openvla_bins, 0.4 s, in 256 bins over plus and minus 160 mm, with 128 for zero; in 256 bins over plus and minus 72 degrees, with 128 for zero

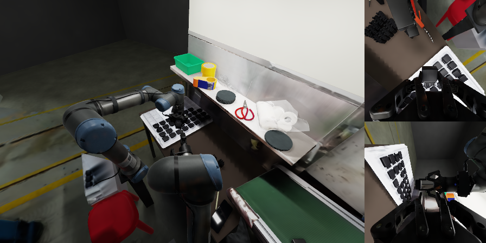R -3 81 931, -16 -70 70, 0 -71 -71, 40. L -26 24 1032, 0 70 71, -99 -10 9, 44. Camera 972, 0 -70 -71

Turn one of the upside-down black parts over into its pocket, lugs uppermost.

128 128 128 128 128 128 118 111 132 212 128 163 162 9
